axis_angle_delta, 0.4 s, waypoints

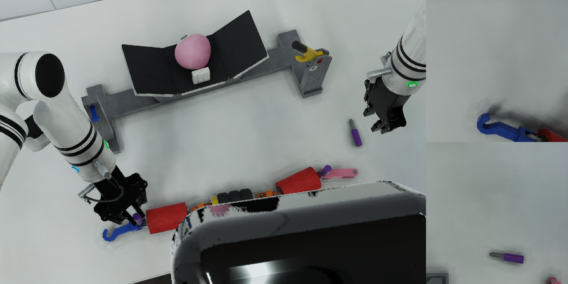R 299 -270 131, 0 0 -100, -100 -9 0, 22. L 254 144 66, -35 -19 -92, 48 -88 0, 11. Camera 16 71 922, 36 -9 -93, -24 -97 0

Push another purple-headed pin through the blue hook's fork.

right position: 0.0 0.0 0.0; rotation: 0.28 -0.50 -0.82 0.1; gripper: 2.3
left position: 0.0 0.0 -0.7; rotation: -0.59 -0.26 0.76 0.1; gripper: 0.0
